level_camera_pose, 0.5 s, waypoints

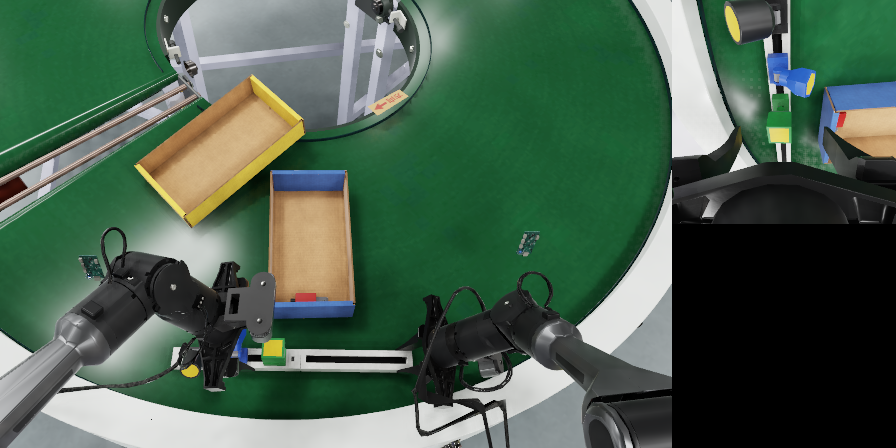R 153 832 218, -55 83 -2, -1 2 100, 30. L -82 734 222, 39 92 1, 3 -2 100, 77. Camera 850, 5 88 48, 100 -5 0
R538708305445583498499502600030 L479684305539592501503498600077

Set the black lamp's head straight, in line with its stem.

R539709305447585499498500600000 L467683303538593503501497600077
